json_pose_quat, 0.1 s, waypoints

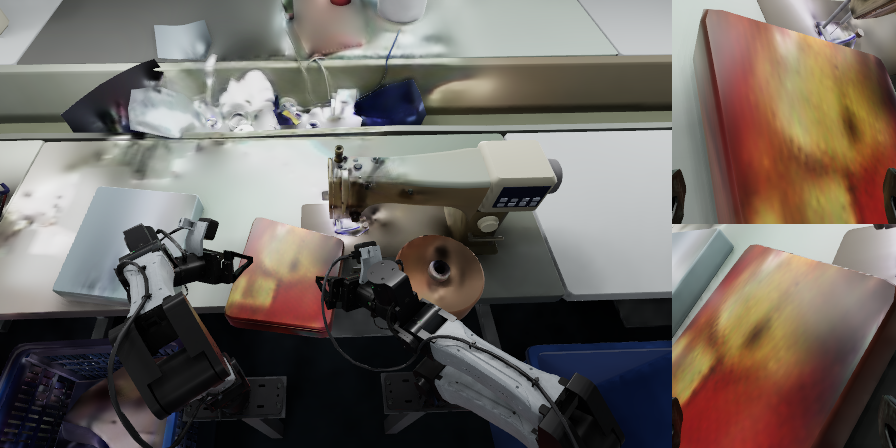R 217 -16 133, 65 60 -47, 41 -80 -45, 98. L 270 222 131, 52 -61 -59, -39 -79 48, 98. Camera -147 8 881, 56 -2 -83, -3 -100 1
{"right": {"position": [0.217, -0.016, 0.133], "rotation": [0.306, -0.853, -0.091, -0.412], "gripper": 0.098}, "left": {"position": [0.270, 0.222, 0.131], "rotation": [0.307, 0.886, -0.103, 0.332], "gripper": 0.098}}

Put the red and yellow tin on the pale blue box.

{"right": {"position": [0.216, -0.015, 0.133], "rotation": [0.311, -0.850, -0.087, -0.415]}, "left": {"position": [0.273, 0.223, 0.137], "rotation": [0.311, 0.877, -0.109, 0.350]}}
